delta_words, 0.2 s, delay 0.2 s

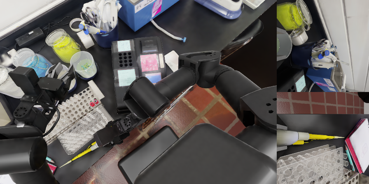R -141 654 9, -63 70 -32, -51 -6 86, 29. L -261 479 251, 15 34 93, 99 0 -16, 39. Camera 674, 0 95 32, 100 0 0

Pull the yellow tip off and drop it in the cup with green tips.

R right 2 up 5 away 1 close 29 L right 0 close 1
